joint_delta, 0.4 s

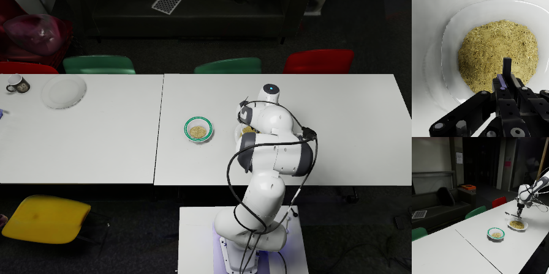R joints -16 18 3 -125 -2 142 -20, 540 -126 123, -3 0 -100, -16 99 1, 9. Camera -123 156 1364, 45 0 -89, -1 -100 0

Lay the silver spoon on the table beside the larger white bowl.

R417641481672517496378491
